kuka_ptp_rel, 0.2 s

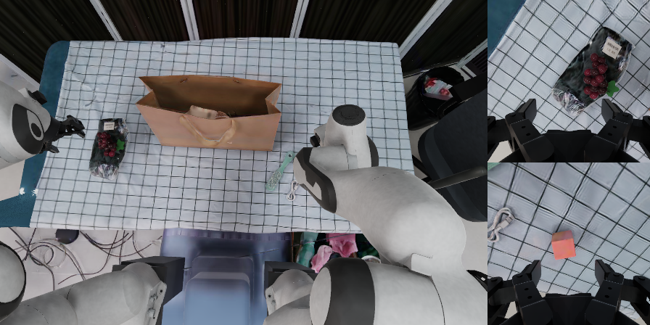R joints 24 -1 -36 -152 -20 139 -67, 366 -356 110, -20 -17 -96, 46 -89 6, 64. L joints 21 -3 6 -142 0 140 -54, 419 460 177, 1 0 -100, 59 -81 0, 78. Camera 153 -82 1026, 26 1 -97, 4 -100 0

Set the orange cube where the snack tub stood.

R: PTP_REL {A1 -0.02, A2 7.66, A3 0.46, A4 -0.17, A5 3.06, A6 5.26, A7 -10.32}
R: GRIP(63.9)
L: PTP_REL {A1 1.59, A2 -4.85, A3 1.20, A4 -0.33, A5 1.02, A6 -4.51, A7 -0.68}
L: GRIP(78.1)
